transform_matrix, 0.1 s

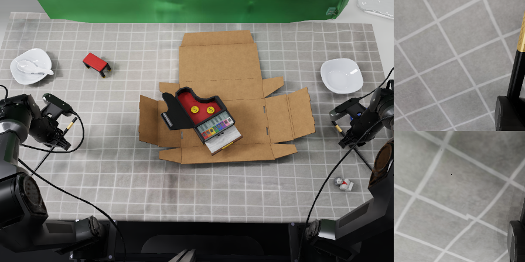R 269 -437 22, -14 -8 -99, 52 -86 -1, 6. L 251 419 64, -1 9 -100, -51 -86 -7, 6. Camera 2 2 856, 34 2 -94, 2 -100 -2
right matrix: 0.843 0.518 -0.141 0.269 0.513 -0.855 -0.076 -0.437 -0.160 -0.009 -0.987 0.022; gripper: 0.006
left matrix: 0.862 -0.507 -0.015 0.251 -0.504 -0.859 0.092 0.419 -0.059 -0.072 -0.996 0.064; gripper: 0.006

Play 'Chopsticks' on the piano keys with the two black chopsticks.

right matrix: 0.851 0.508 -0.134 0.269 0.501 -0.861 -0.084 -0.438 -0.158 0.004 -0.987 0.018; gripper: 0.000
left matrix: 0.862 -0.501 -0.084 0.234 -0.498 -0.866 0.053 0.420 -0.099 -0.004 -0.995 0.049; gripper: 0.000
